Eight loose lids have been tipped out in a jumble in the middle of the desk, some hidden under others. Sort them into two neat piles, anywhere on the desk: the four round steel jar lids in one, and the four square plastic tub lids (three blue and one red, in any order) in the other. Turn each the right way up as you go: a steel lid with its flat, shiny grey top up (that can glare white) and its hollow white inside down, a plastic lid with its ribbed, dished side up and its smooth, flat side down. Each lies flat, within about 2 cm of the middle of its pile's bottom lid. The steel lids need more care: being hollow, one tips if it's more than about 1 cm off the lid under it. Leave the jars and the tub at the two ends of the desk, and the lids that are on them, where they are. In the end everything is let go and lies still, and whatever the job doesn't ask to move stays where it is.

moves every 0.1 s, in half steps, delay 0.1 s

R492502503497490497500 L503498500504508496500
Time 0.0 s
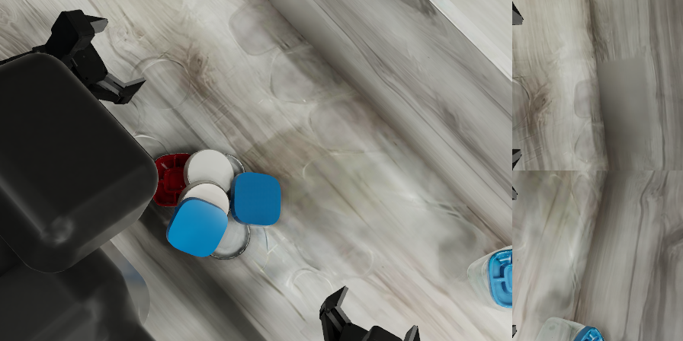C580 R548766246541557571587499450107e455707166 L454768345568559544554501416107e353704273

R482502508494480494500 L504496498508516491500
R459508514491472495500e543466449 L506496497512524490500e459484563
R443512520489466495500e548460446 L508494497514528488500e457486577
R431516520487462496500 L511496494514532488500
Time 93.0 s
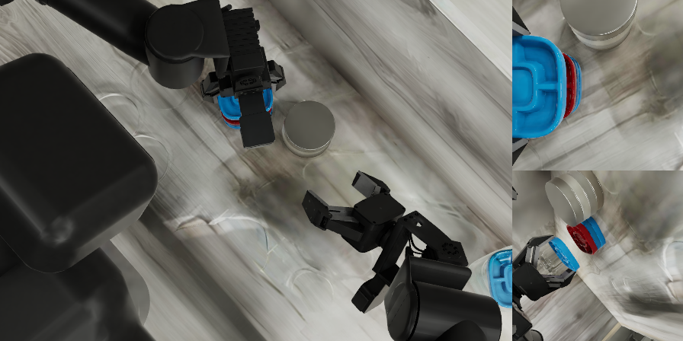C580 R525757290434536567430437465107e549683188 L497781331500600500402500480090e419710355

R504494476510504515500
R502496480510504512500
R501490482512502514500
R502496480507502513500
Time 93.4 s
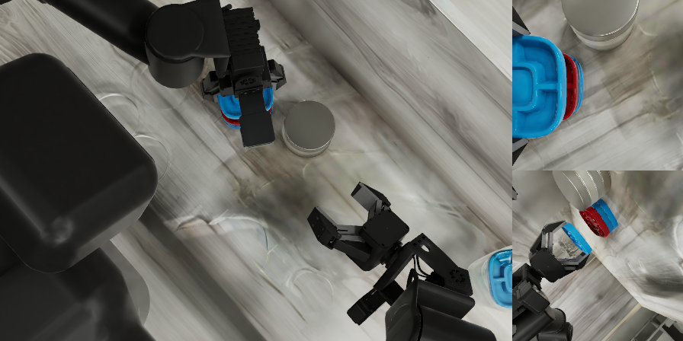C580 R526754285432520571438433460107e547684185 L497781331501600500402501480090e419710356

R502496486507502510500
R501496487506502508500
R501500490503502506500
R501498490507502510500
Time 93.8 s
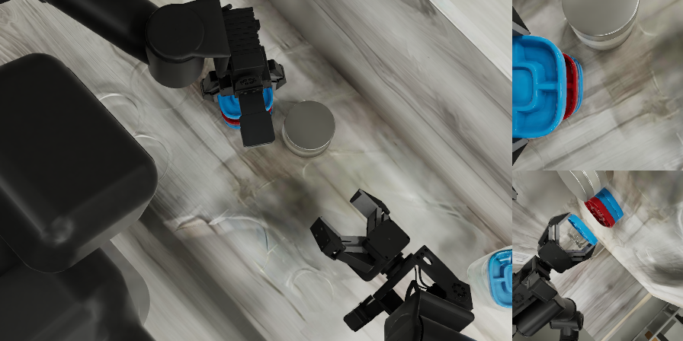C580 R526753283432511573442431457107e546685184 L497781331501600500402501480090e419710356

R501494490513502515500
R498498490512502514500
R497502494506502508500
Le506494506
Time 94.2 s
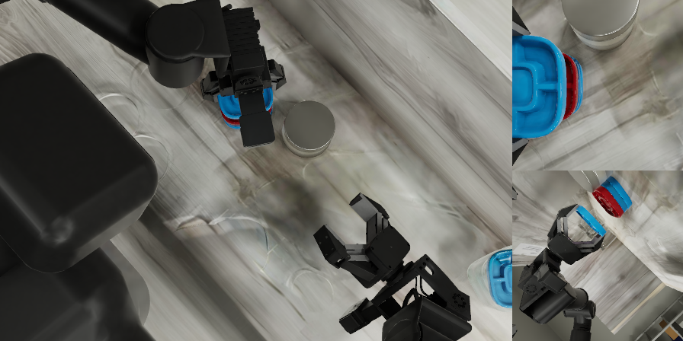C580 R527751281433501574447429453107e545687185 L497781331501600500402501480090e419710356

Le506494506
hold
hold
hold
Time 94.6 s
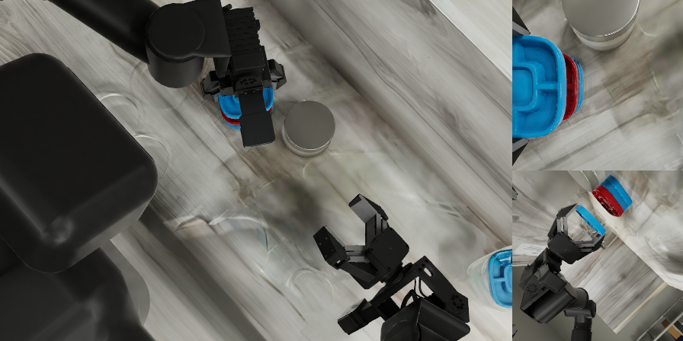C580 R526752281433500574448429453107e545688185 L497781331501600501402501480090e419709356

hold
hold
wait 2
L499528501501500501490
L497558503
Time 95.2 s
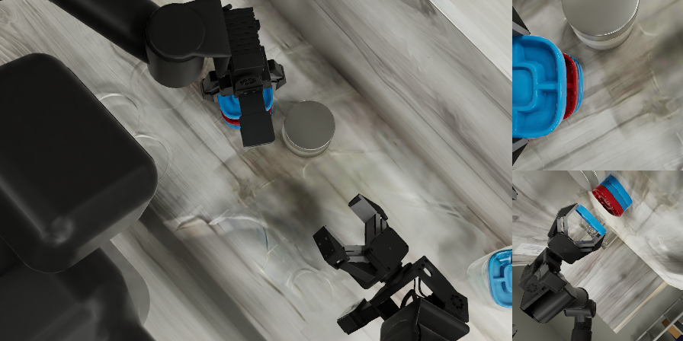C580 R526752281433500574448429453107e545688185 L498781332501600501402501480090e420709356

L494560497
L493550496
L497532497
L497520497
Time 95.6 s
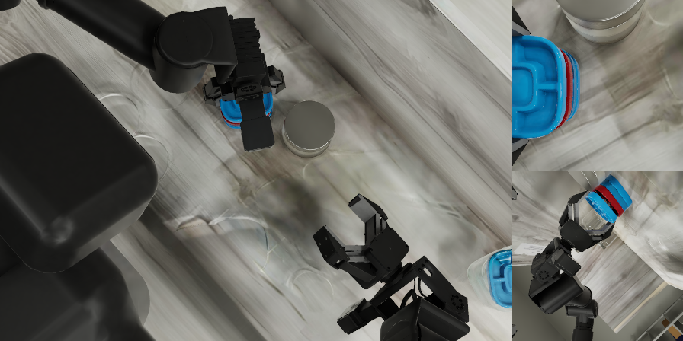C580 R526752281433500574448429453107e545688185 L497791332500600501402501480090e420712354

L498508496501500501518
L498504496501500501518
L498504496499502501514
L499502499499500501505
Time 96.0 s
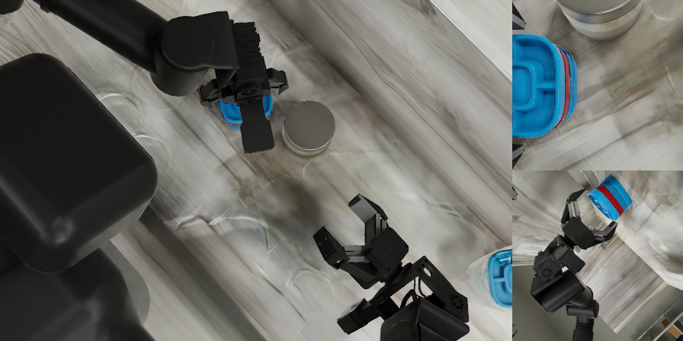C580 R526752281433500574448429453107e545688185 L497793332500600502402500480104e420712353

hold
hold
hold
L500484500
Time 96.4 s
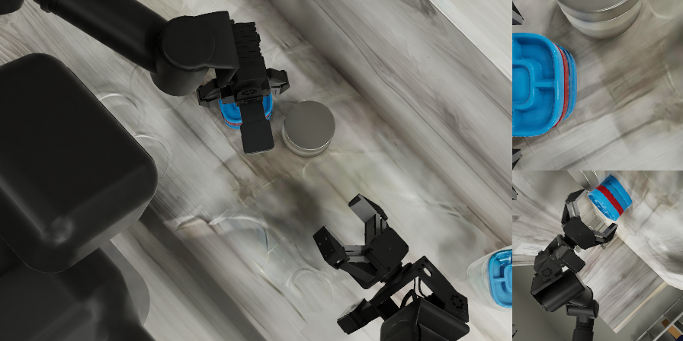C580 R526752281433500574448429453107e545688185 L497793332499600502402500480107e420712353

L500466500
L496452504
L489444512
L462438525
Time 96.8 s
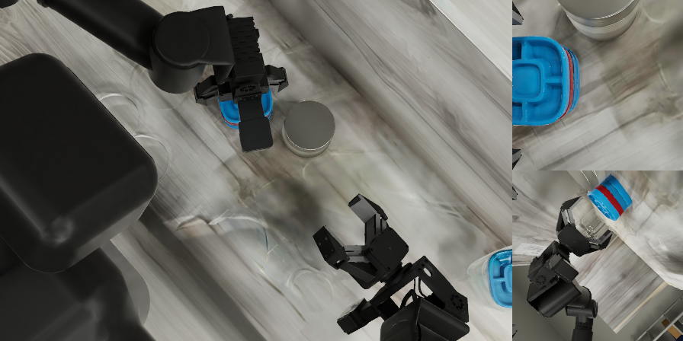C580 R526752281433500574448429453107e545688185 L496786331499600501402499480107e418710355

L442432538
L426438546
L421442549
L418444549
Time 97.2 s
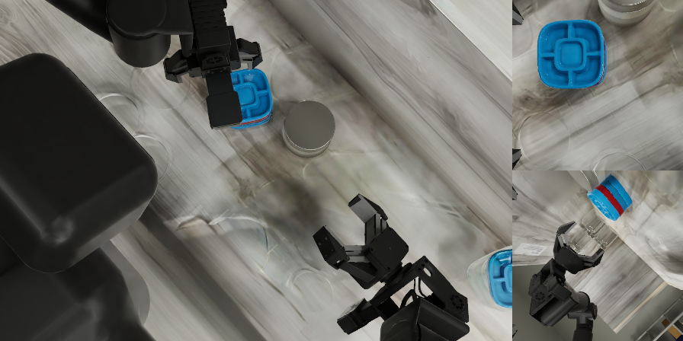C580 R526752281433500574448429453107e545688185 L482772340499600501402500480107e404702363

L416446547
L437458534
L457470525
L479484510
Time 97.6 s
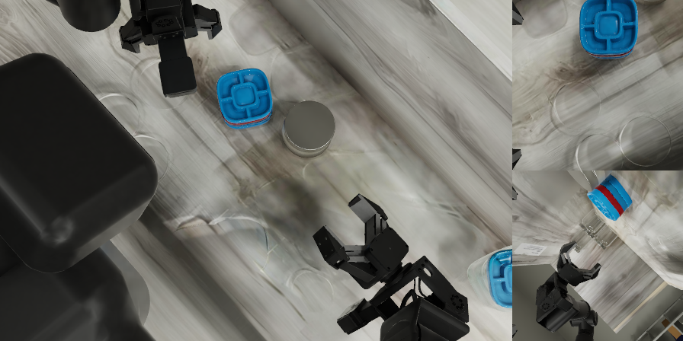C580 R526752281433500574448429453107e545688185 L469763347499600501402499480107e391693367

L493496504
hold
hold
hold
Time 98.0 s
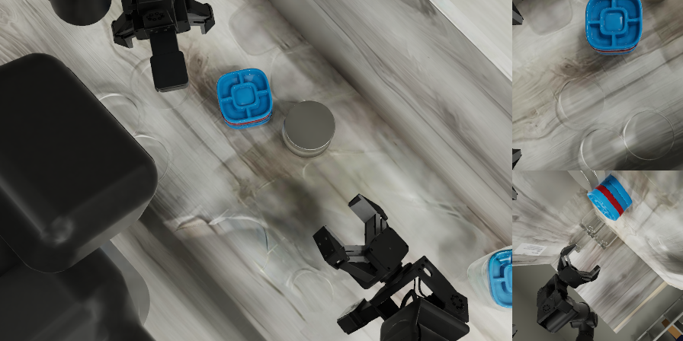C580 R526752281433500574448429453107e545688185 L468763347499600502402499480107e388691367

hold
hold
hold
hold
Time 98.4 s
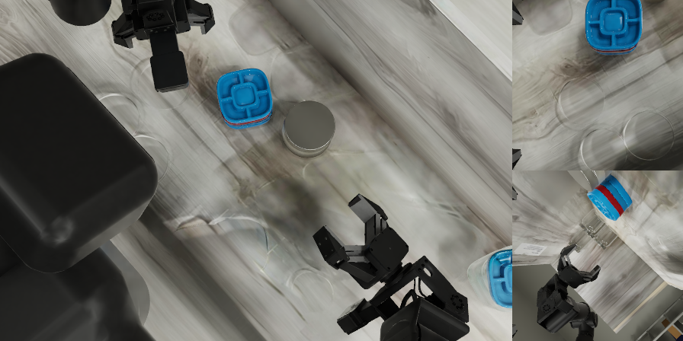C580 R526752281433500574448429453107e545688185 L468763347499600502402499480107e388691367

hold
hold
hold
hold
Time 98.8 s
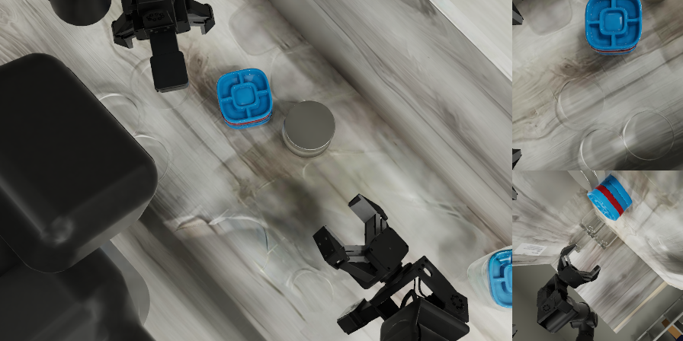C580 R526752281433500574448429453107e545688185 L468763347499600502402500480107e388692367

hold
hold
